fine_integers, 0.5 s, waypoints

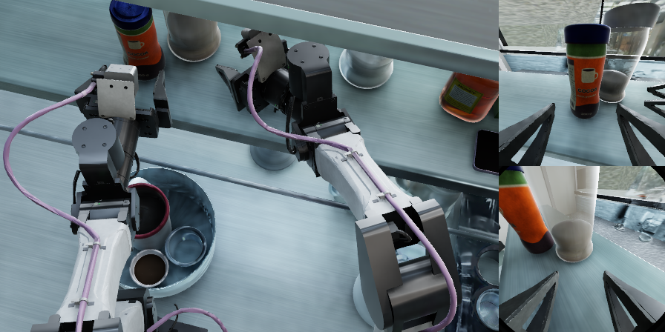R 433 140 34, 53 79 -31, 82 -57 -3, 62. L 346 285 64, 99 14 -8, 14 -99 0, 84. Camera -106 -15 881, 39 10 -92, 24 -97 0
43305,13960,3410,-19312,-9840,-13691,6230,34562,28474,6369,-22314,-1634,-20640,8430

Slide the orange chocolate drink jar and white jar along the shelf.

43390,14902,4738,-18632,-10072,-14096,6175,34552,28462,6174,-22360,-1640,-20611,8404
